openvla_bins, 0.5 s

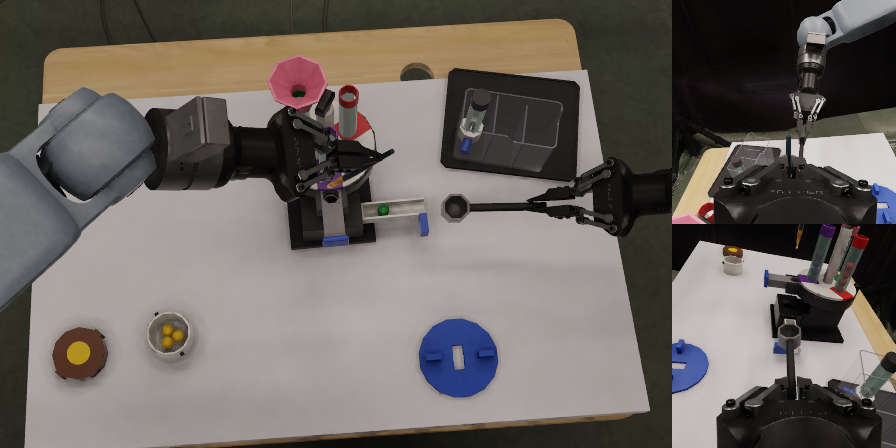R 247 -23 1092, -79 8 61, 0 -99 12, 10. L 40 -70 930, 84 -1 54, 12 98 -17, 5. Camera 1147, 0 -32 -95

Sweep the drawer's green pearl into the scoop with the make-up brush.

126 130 174 95 129 144 0 129 127 159 125 163 96 0
